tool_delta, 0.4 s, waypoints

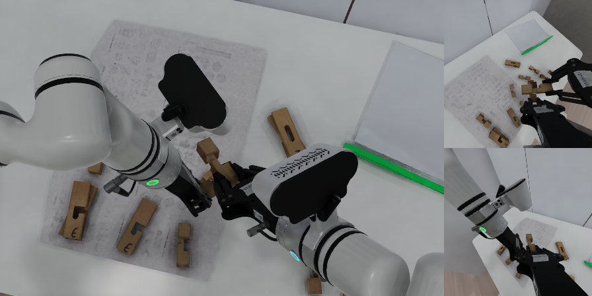R 10 709 178, -50 69 53, 84 23 49, 19. L -32 766 171, 28 96 -1, 52 -16 -84, 19. Camera 949, 0 96 29, 100 0 0

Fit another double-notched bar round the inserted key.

R495500500499504501481 L500500500500500500481
